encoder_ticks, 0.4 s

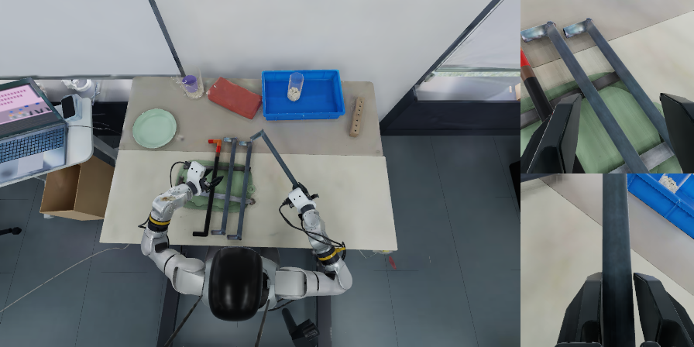R joints -2 -59 -1 -38 31 42 7, 318 -178 124, 86 27 -43, 46 -79 41, 19. L joints -33 53 1 -14 -78 65 -2, 343 120 161, 64 -57 -51, -54 -81 24, 49. Camera 74 -50 1030, 30 1 -95, 5 -100 0
2031,1382,2041,1617,2398,2531,2126,19,1677,2656,2055,1888,1164,2792,2021,49

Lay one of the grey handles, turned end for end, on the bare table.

1830,1756,2020,1634,2611,2990,1737,0,1742,2558,2061,1800,1109,2813,2387,50
